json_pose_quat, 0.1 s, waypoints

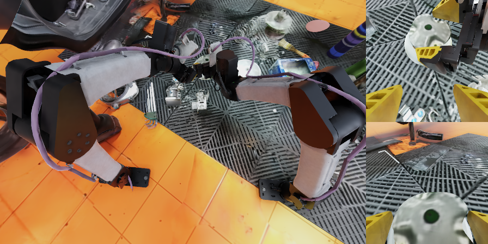R 526 5 63, 84 38 -38, 41 -91 1, 93. L 448 93 103, 47 -47 -74, -70 -71 0, 65. Camera 73 59 560, 29 6 -95, 8 -100 -4
{"right": {"position": [0.526, 0.005, 0.063], "rotation": [0.114, -0.813, -0.175, -0.543], "gripper": 0.093}, "left": {"position": [0.448, 0.093, 0.103], "rotation": [0.137, 0.864, -0.355, 0.330], "gripper": 0.065}}

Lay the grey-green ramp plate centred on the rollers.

{"right": {"position": [0.502, -0.005, 0.113], "rotation": [0.114, -0.813, -0.174, -0.543], "gripper": 0.094}, "left": {"rotation": [0.134, 0.866, -0.356, 0.325], "gripper": 0.066}}
